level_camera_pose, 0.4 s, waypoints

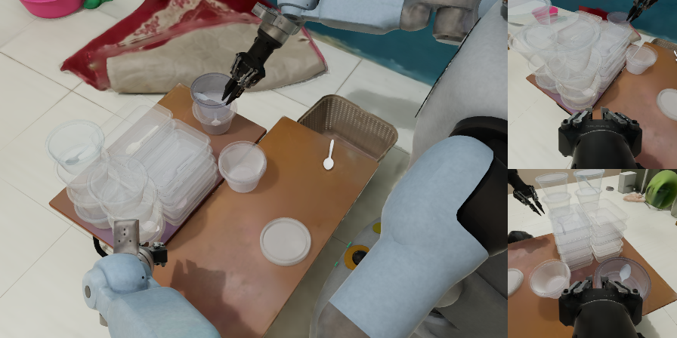R -64 996 932, -58 67 -47, -58 7 81, 18. L -206 1006 533, -1 77 64, 100 0 1, 19. Camera 1143, 0 81 59, 100 0 0
R484749483442567453442507581018 L448751383499577564600500501019

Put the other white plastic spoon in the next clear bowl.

R484745483442567453442507581018 L448751383499577564600500501018
